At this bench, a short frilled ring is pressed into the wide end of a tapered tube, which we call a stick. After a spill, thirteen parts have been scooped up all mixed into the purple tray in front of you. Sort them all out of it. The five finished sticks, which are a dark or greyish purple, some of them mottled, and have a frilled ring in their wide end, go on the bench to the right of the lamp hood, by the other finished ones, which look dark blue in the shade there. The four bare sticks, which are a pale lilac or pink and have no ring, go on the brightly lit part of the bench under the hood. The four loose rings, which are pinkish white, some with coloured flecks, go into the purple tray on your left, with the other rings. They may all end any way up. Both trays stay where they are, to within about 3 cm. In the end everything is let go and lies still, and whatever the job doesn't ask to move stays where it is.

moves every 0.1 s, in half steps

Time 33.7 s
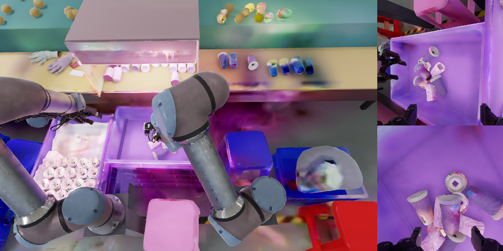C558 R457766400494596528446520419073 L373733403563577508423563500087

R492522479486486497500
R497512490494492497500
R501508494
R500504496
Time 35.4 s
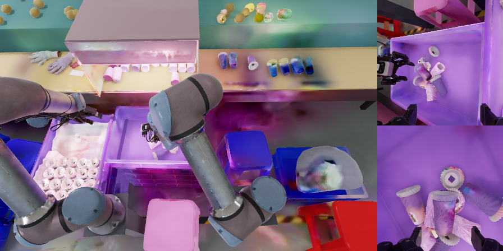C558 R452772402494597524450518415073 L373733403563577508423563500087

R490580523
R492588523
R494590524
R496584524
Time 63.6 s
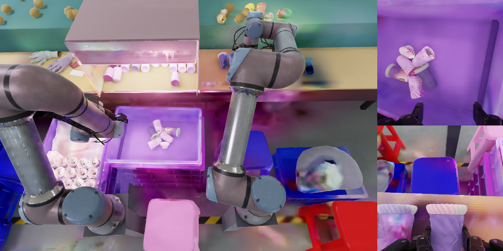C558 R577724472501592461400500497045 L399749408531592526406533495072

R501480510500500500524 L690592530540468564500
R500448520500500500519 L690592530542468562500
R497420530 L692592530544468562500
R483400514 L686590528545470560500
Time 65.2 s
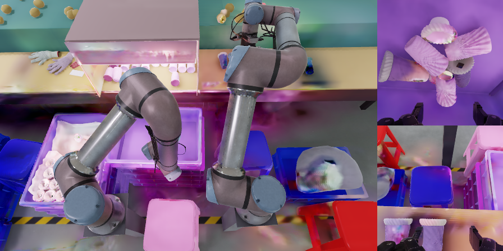C558 R571704469501592461400500497068 L449774416468573560406483470072

hold
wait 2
R487508485501502506519 L493514511500494500500
R473516467505502511519 L488528523500488500500
R448530437512504519519 L478548538500486500500
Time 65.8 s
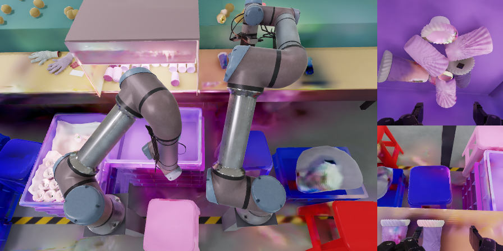C558 R569705467499593462400498498075 L449775417467573559407483469072

R428542411517506528519 L471564552502484500500
R408554385523508536505 L471562550502488500500
R392564365528508543500 L474556544502492500500
R381570352530510545500 L472556544
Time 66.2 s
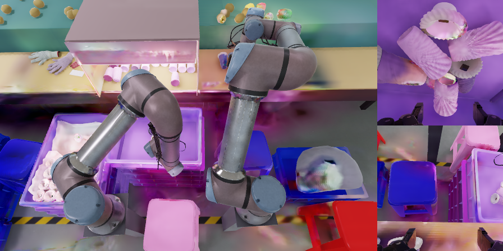C558 R559711455485594470401485500087 L445783422463573557408483464072

R376572344532510547500 L472558546
R373572339532510549500 L469556547
R371572339532510549500 L472556546
R371572339531510551500 L474548540
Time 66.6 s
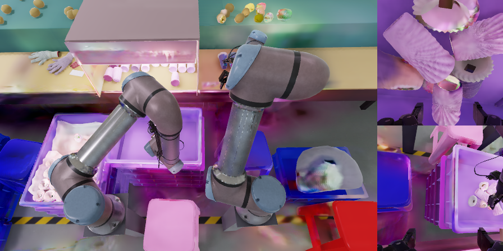C558 R544719437466592484406465500087 L442789428463573557409483463072

R369572339531510551500 L479542534
R376568346532510549500 L484530523
R381564352530510547500 L491520515
R399554374524508538500 L493510507500500500460
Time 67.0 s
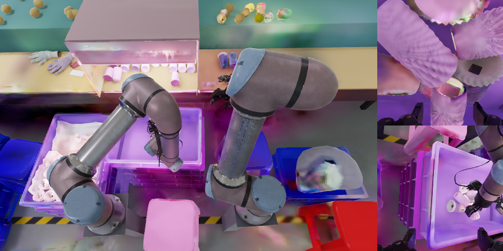C558 R529728418447585497415447498087 L440793431463573557409483463072

R414544393521506534500 L498504504500500500460
R441530426514504523500 L498502502500500500460
R464518452509502515500
R480510474505502509500 L502488498500498500460
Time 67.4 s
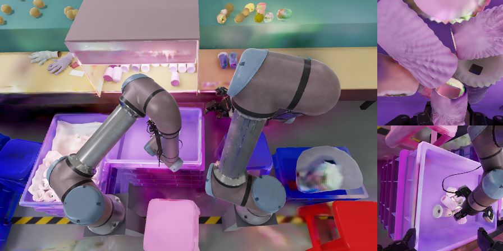C558 R521732408438578504422438496087 L440794431463573557409483463045

R491504487 L505478492500498500460
R497502494 L512454483500500500460
L516432475498500500460
L520406460492504497490
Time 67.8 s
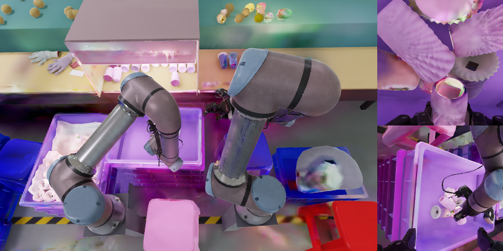C558 R520733407437577505423437496087 L440790430463573557409483463044

L521386448484506497490
L515368425465516491490
L509356406447524487490
L500356392432532479490
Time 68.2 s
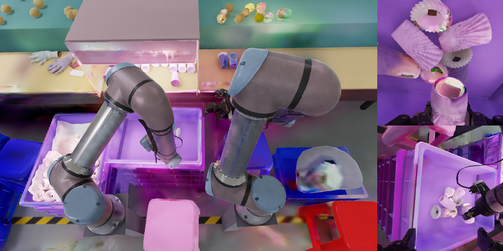C558 R520733407437577505423437496087 L443775422468581549406481470044

L491362385422538475490
L488386396428536473490
L488406411438534474490
L490436437458524482490
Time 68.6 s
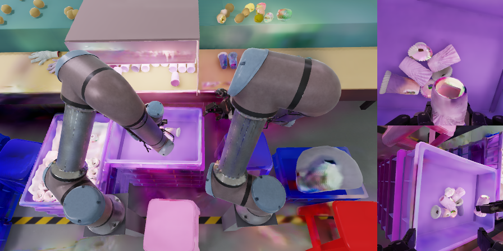C558 R520733407437577505423437496087 L442762411481594528402484488044

L494458459475516488490
L496476478487508493490
L497488488494504497490
L499492494
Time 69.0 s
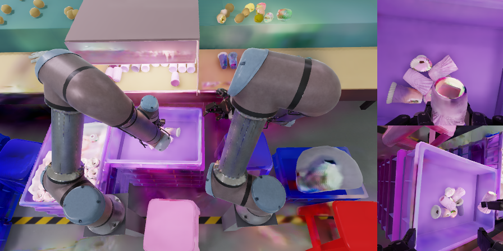C558 R520733407437577505423437496087 L441758407488597519401488496044

L498496496
L498496498
L500498498
hold
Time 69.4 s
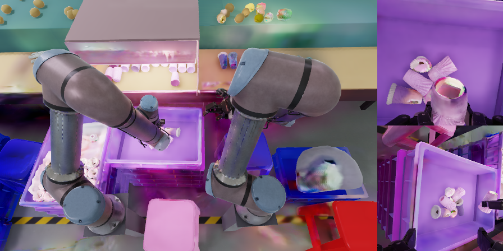C558 R520733407437577505423437496087 L441757406488597519401488496044

hold
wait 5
L489486505508500499490
L479472508516502498490
L456436516537502495490
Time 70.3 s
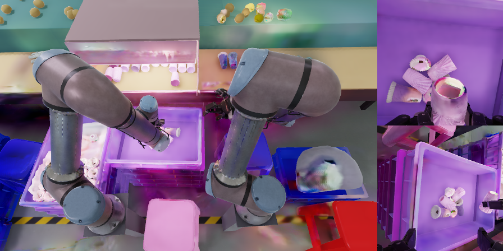C558 R520733407437577505423437496087 L441757406488597520401488496044

L435404526553504493490
L414372538571506491490
L399348547583506490490
L390334564589506490490
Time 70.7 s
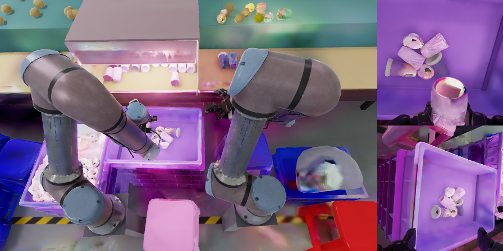C558 R520733407437577505423437496087 L432743411492588547400493496044

L384328577591506491490
L389336608585504492490
L393352631577504493490
L414384647559502495490
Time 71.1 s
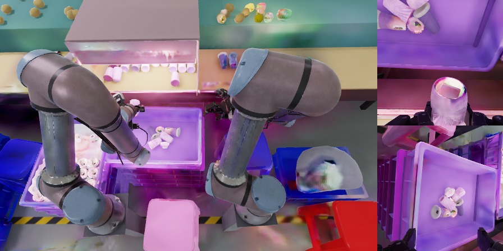C558 R520733407437577505423437496087 L420726421496569572400499497044

L433412656545502496490
L455444638526502498490
L469468620516500500490
L481484613506500501490
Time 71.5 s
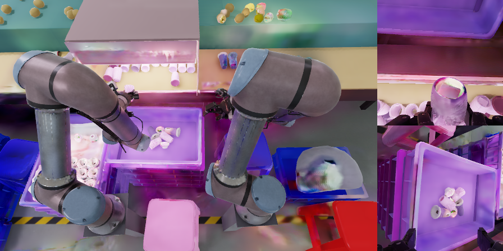C558 R520733407437577505423437496087 L413715440498555583400501497044

L487496613
L491504622498500502490
L492508632496500502490
L492512630
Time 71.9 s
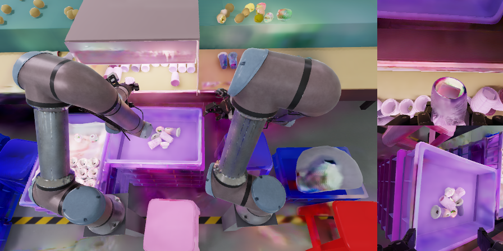C558 R520733407437577505423437496087 L412715454498555583400500497044

L494516626494500501490
L494522608
L495528594
L495534570
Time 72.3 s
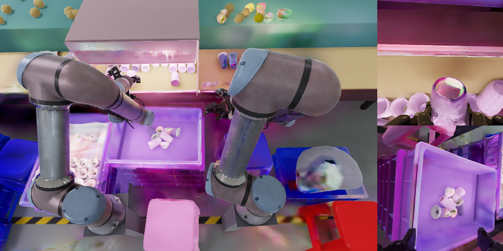C558 R520733407437577505423437496087 L411717468497557582400500497044

L495538550
L497530530
L497522516
L497512508498500500524
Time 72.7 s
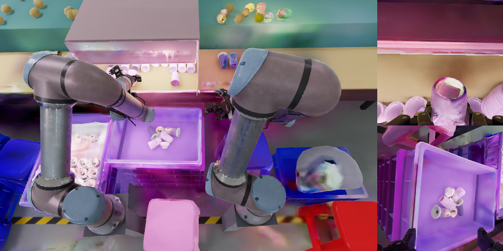C558 R520733407437577505423437496087 L411721472497557582400500497044

L498506504498500500524
L499502490500500500524
L498500476500500500524
L501496446500500500520
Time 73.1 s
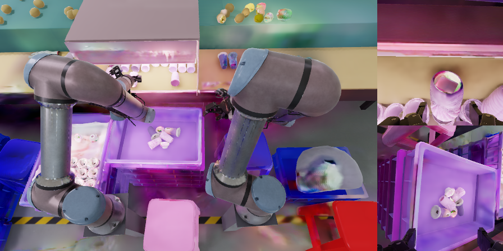C558 R520733407437577505423437496087 L411722472497557582400500497062

L501490422500500500505
R486504497507492493500 L497486387496502496500
R473510493511482485500 L489488360491502493500
R441522486525460472500 L469496336477508484500
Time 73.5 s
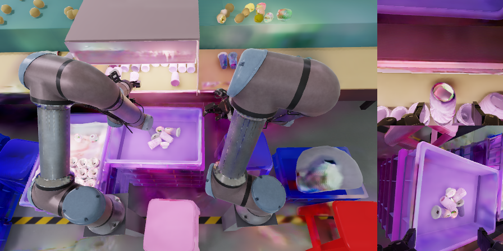C558 R519733407439579504421439492087 L411721459499559581400501498068

R416534480536442459500 L451504319466512475500
R387556485543420448500 L427514314453516465500
R368578492548406440500 L411524313442520458500
R360602511544396438500 L396532321434524450500
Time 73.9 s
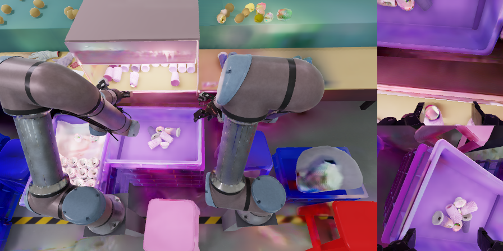C558 R507739405454589502418459460087 L403723438511572569401513503068

R357618529540392437500 L388536329429526445500
R361636549532392439500 L381538338425528439500
R364648561526396442500 L376538348424528437500
R375652571517404447500 L378532364428526435500
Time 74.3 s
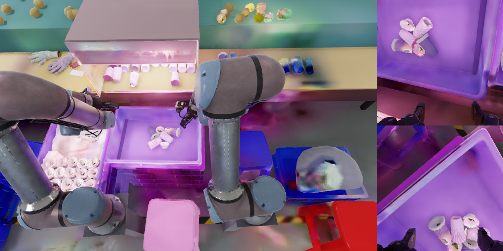C558 R492752409476597500434484426087 L390729421532584544406533506068

R385652573512410453500 L383528374432526437500
R406630563506428460500 L401518398443520446500
R423608553503442468500 L420516416454516455500
R448574535502460478500 L445508445469510469500
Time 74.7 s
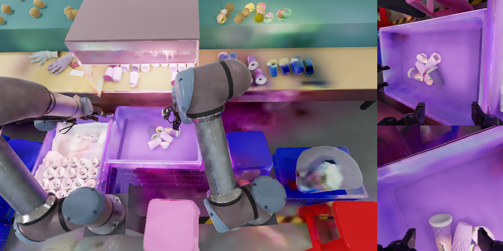C558 R479770418496600500464498407087 L376733406557581514418557502068

R468548521499476486500 L467504467482506480500
R483526510501486494500 L482502482491504489500
R492514503500494496500 L491500491497502494500
R496508500 L496500496
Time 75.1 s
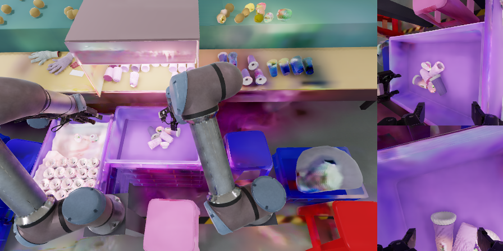C558 R476774420500600500472500404087 L373733403562578509422563500068

R498506500
R498504500
hold
hold
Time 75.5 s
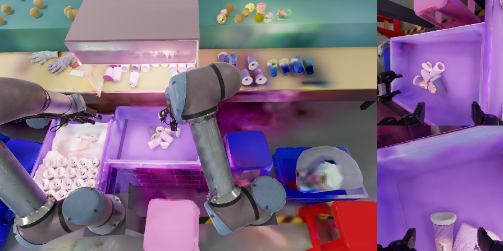C558 R475775420501600500472500404087 L373733402563577509423563500068

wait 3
R500516500498498502500
R500532502
R500560502498494502500
R500582504500494502500
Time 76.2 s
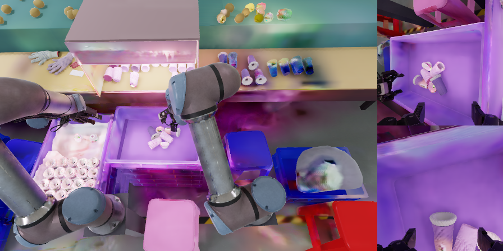C558 R475778420500600500473500404087 L373733403563577509422563500068

R500582504
R500576502
R500572502
R500570502
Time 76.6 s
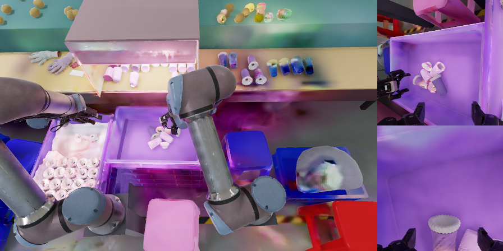C558 R475788420499600500475500403087 L373733402563577509422563500068

R500572502
R500576500
R502574500
R502570500
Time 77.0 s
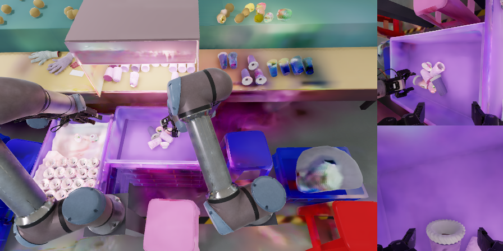C558 R475797420499600500475500403087 L373733402563577509422563500068

R502560500
R500550500
R500534500
R500522500
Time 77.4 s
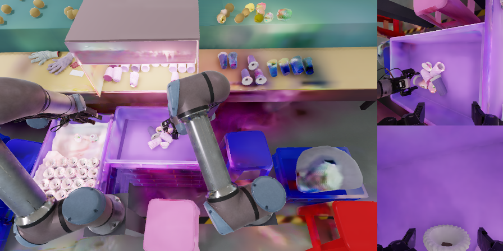C558 R475803420499600500475500403087 L373733402563577509422563500068

R500512500500500500460
R500506500500500500460
R502502500500500500460
hold
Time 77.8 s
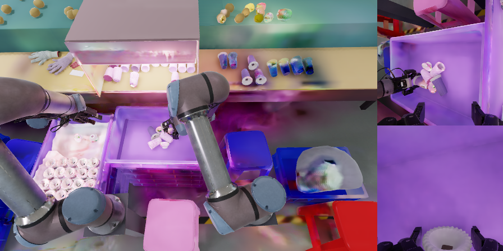C558 R475804420499600500475500403064 L373733402563577509422563500068

R502486500500500500460
R502472500500500500460
R502446500500500500460
R502422500500500500460
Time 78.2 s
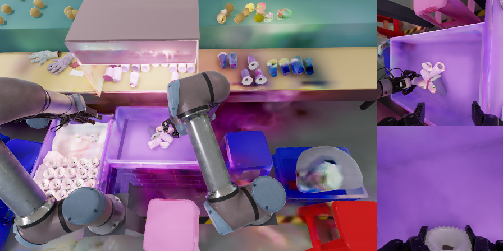C558 R475802420499600500475500403056 L373733402563577509422563500068

R505392494500508500490
R509370487500516500490
R519342470500534500490
R526322454500550500490
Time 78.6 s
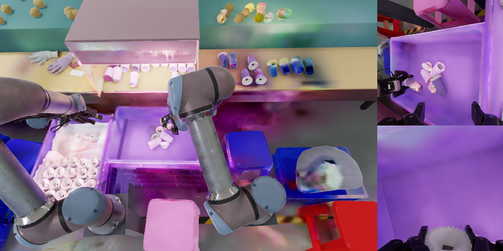C558 R476790419499600500471500404056 L373733402563577509422563500068

R536316439498564500490
R541314428498576500490
R539342431498570500490
R534370439500562500490
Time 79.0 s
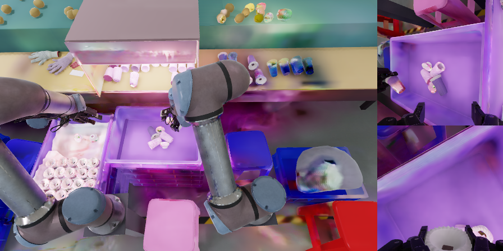C558 R480768412499600499447499415056 L373733402563577509422563500068

R524412456500544500490
R517444473500528500490
R509468485500514500490
R507482493500506500490
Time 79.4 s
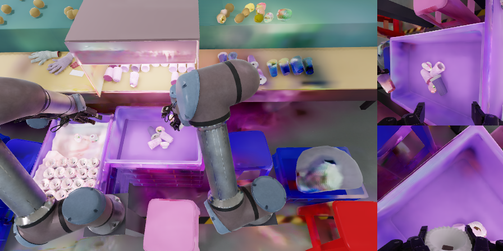C558 R482758408499600500432499426056 L373733402563577509422563500068

R504490496
R502494498
R502496498
hold
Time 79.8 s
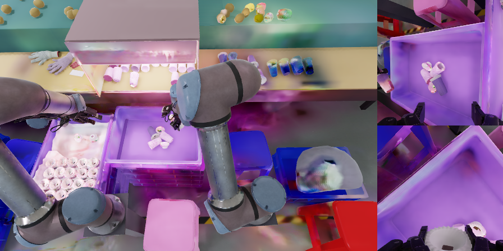C558 R483757407499600500432499427056 L373733402563577509422563500068

hold
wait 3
R518490500500504500490
R536480497500506500490
R577458493500514500490
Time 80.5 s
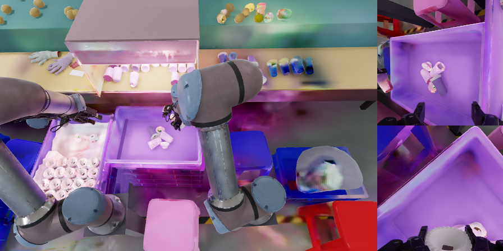C558 R485756407499600500431499428056 L373733402563577509422563500068

R612438488500520500490
R648418486500526500490
R674404482500530500490
R691394482500534500490
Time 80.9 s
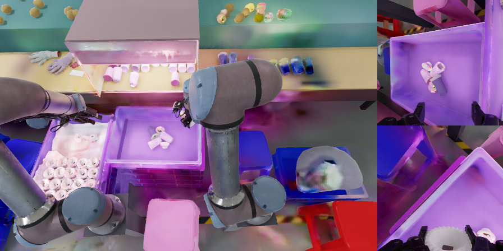C558 R501747406499600500424499435056 L373733402563577509422563500068

R698388485500536500490
R702384491500538500490
R703380499500540498490
R699378517500544498490
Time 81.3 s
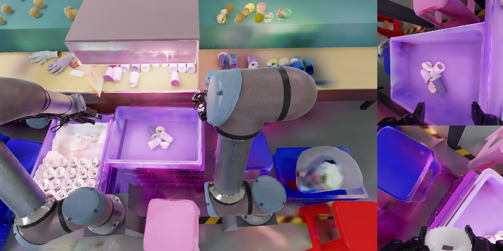C558 R525733405499600500415499447056 L373733402563577509422563500068

R696376535498546498490
R670380568498550500490
R649382602500552500490
R600402628500548500490
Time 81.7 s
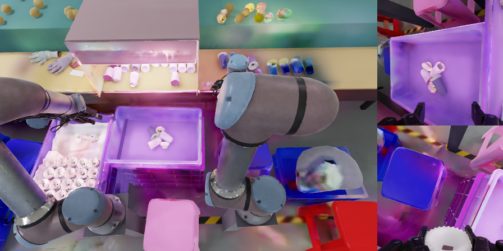C558 R544721410500600499407499463056 L373733402563577509422563500068

R559422642500542500490
R522448631500532500490
R499468614500524500490
R479482613500520500490
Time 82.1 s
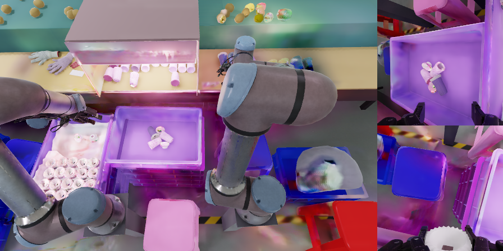C558 R551712428500600500402500479056 L373733402563577509422563500068

R465490617500518500490
R453500634500520500490
R444506649500522500490
R442524649500522500490
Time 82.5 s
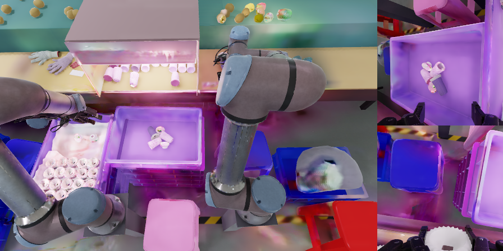C558 R546711443500600500401500488056 L373733402563577509422563500068

R442538645500522500490
R453558620500518500490
R461574597500514500490
R472582564500510500490 L514512497488486503505
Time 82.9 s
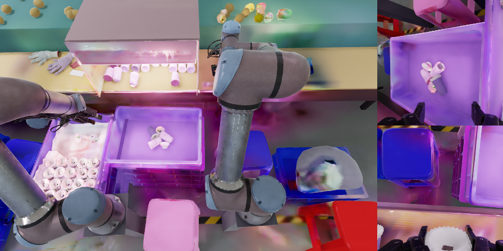C558 R540717458500600500400500495056 L373733402563577509422563500068

R482584540 L530524497477472506505
R488576523 L563546494461446510505
R493566511 L587564490444422515505
R495546506 L612582488434400518500
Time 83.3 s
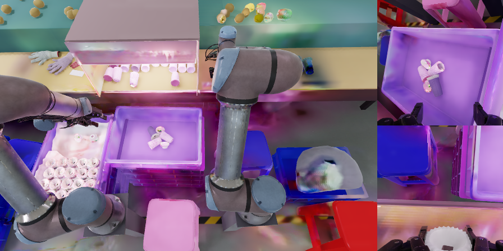C558 R539725462500600500400500497056 L379738402558581509422558476073

R496532502 L628594484428382521500
R498520500498500500524 L638602483426370521500
R498512500498500500524 L646610482425360523500
R498492500500500500524 L655614480427348523500
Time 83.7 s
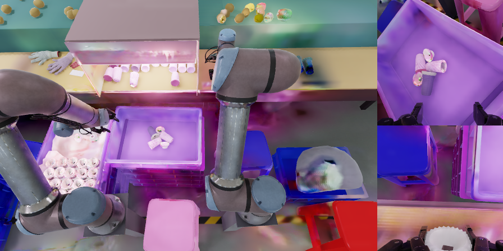C558 R539728462500600500400500498056 L390746401549587509435543438073

R498474500500500500524 L663620479429336523500
R498440500500500500519 L671626478433324524500
R498410498 L679632477435314526500
R494382479 L683634475441306525500
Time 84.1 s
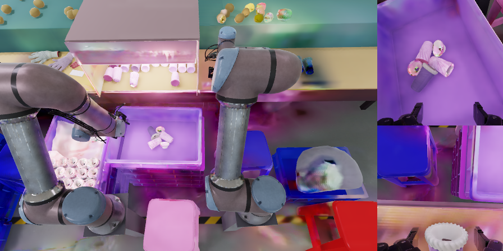C558 R539726462500600499400500498079 L404756400538592509468522408073

R488366461 L687636473445300525500
R483384446 L677628475454310524500
R480406436 L667620476462320523500
R485438446 L641600477470348519500
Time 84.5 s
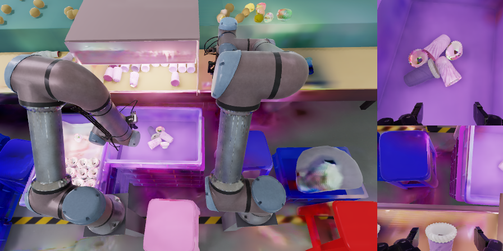C558 R537712457500600499400500498079 L417766399526596509514506401073

R489460463 L614580481478376516500
R494476477 L586562484487404513500
R497484488 L559542488491432509500
R499488494 L535526491495460506500
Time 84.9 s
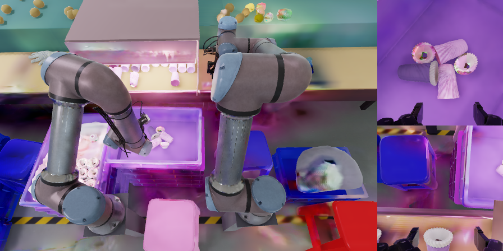C558 R536708453500600499400500498079 L429774397515598510556500417073

R500490496 L519514494498480502500
R500492498 L509508495500492502500
R500494498 L504504496
L502504496
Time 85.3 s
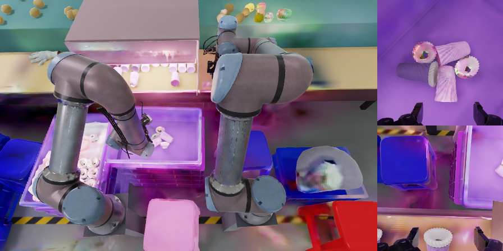C558 R536707453500600499400500498079 L431776397513599511563500422073

L500502496
hold
hold
hold
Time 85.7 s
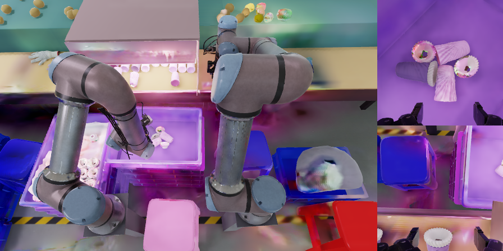C558 R536707452500600499400500498079 L431776396513599511563501422073

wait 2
R503506484501500508508 L502520502
R507508467501500514508 L504540504
R513518425503500528508 L507566507
R517522389504500543508 L513584511
